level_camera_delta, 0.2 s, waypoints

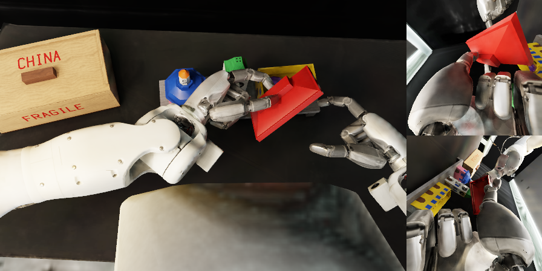R 224 605 198, -89 42 18, -32 -30 -90, 92, tips -69 -37 200, -70 -146 200, -28 -75 100, -8 -78 93, 10 -86 82. L 122 541 247, 100 6 -1, -3 55 84, 25, tips -47 78 195, -45 114 195, -26 77 97, -6 79 93, 13 86 84. Camera 783, 0 96 30, 100 0 0

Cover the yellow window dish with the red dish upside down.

R509523487510492469503t500500500 L500528483519515521475t500500500i500500500
